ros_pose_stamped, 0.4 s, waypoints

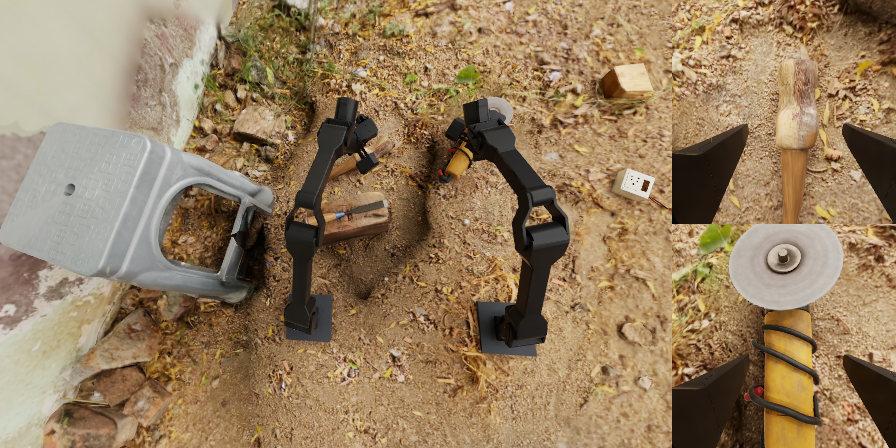R 564 -240 98, 49 -30 -82, -57 -82 -4, 86. L 546 122 125, 37 -29 -88, -83 -53 -18, 86. Camera 98 76 909, 23 15 -96, 4 -99 -15
right_pose: {position: {x: 0.5638, y: -0.2402, z: 0.0975}, orientation: {x: 0.908, y: -0.290, z: 0.292, w: 0.072}}
right_gripper: {position: 0.0858}
left_pose: {position: {x: 0.5463, y: 0.1217, z: 0.1246}, orientation: {x: 0.840, y: -0.485, z: 0.242, w: 0.033}}
left_gripper: {position: 0.0856}

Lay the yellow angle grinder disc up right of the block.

right_pose: {position: {x: 0.5851, y: -0.2457, z: 0.0487}, orientation: {x: 0.918, y: -0.284, z: 0.260, w: 0.089}}
left_pose: {position: {x: 0.5462, y: 0.1219, z: 0.1244}, orientation: {x: 0.840, y: -0.484, z: 0.242, w: 0.033}}
left_gripper: {position: 0.0857}
